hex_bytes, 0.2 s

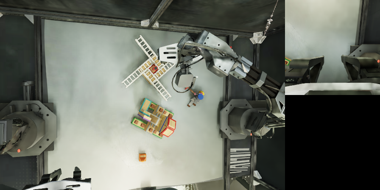R 256 598 123, 2 100 -2, 100 -2 8, 52. L -100 516 -244, 1 100 -6, -100 1 -1, 36. Camera 711, 24 97 -4, 97 -24 0

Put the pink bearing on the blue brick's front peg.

999A578667FB7FC74B03C80080080080080080058C
